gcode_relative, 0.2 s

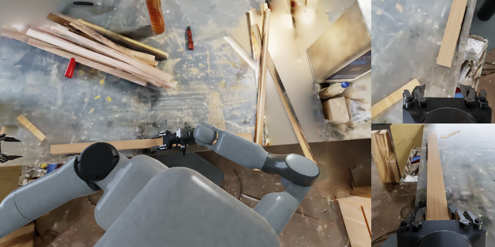R 136 230 45, -50 65 -57, 79 61 1, 43. L -216 674 161, 17 -13 -98, -60 -80 0, 72. Camera 111 12 972, 21 14 -97, 56 -83 0

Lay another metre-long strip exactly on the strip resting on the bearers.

T1 G91 G1 X0.0 Y0.4 Z0.3 A0.0 B0.0 C0.0 S0.0
T2 G91 G1 X0.0 Y0.0 Z0.0 A0.0 B0.0 C0.0 S72.2
